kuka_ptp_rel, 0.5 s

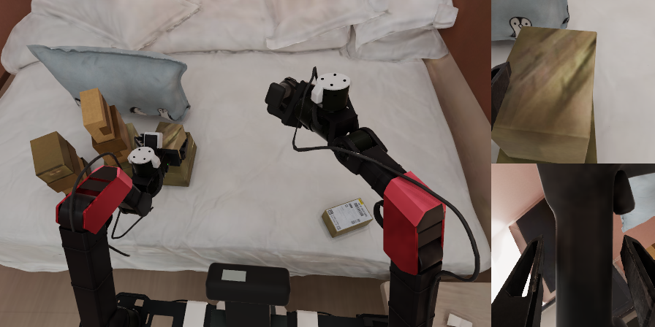R joints 29 119 -113 7 3 122, 507 -48 431, 81 51 -27, -50 37 -79, 44. L joints -8 121 -38 -72 6 -1, 493 281 222, 97 -3 -23, -3 -100 1, 99. Camera 3 -6 919, 52 6 -85, 8 -100 -2

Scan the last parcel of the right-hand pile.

R: GRIP(0.0)
L: PTP_REL {A1 6.24, A2 10.60, A3 -2.34, A4 -6.99, A5 -10.44, A6 2.10}
L: GRIP(101.0)
